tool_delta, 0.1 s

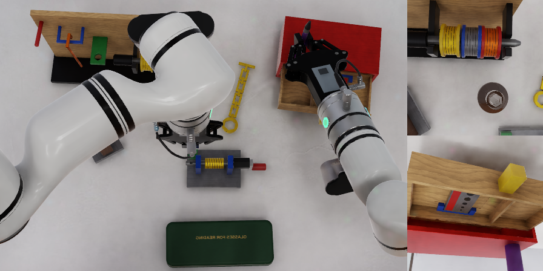R 146 797 361, -21 45 87, -97 0 -23, 8. L -19 828 218, -1 100 2, 100 1 -1, 10. Camera 916, 0 96 26, 100 0 0

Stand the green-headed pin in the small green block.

R503500502500500500492 L501503512500500501493
